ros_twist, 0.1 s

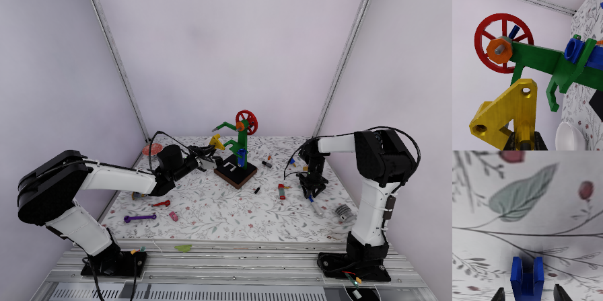R 277 -365 22, -29 -3 -96, 19 -98 -3, 39. L 342 74 250, 74 -67 0, -18 -20 -96, 14. Camera -176 4 666, 77 2 -64, 1 -100 -2

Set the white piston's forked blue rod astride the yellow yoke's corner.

right_twist: {linear: {x: -0.005, y: 0.001, z: -0.003}, angular: {x: 0.00, y: 0.00, z: 0.00}}
right_gripper: {position: 0.040}
left_twist: {linear: {x: 0.000, y: 0.000, z: 0.000}, angular: {x: 0.00, y: 0.00, z: 0.00}}
left_gripper: {position: 0.000}
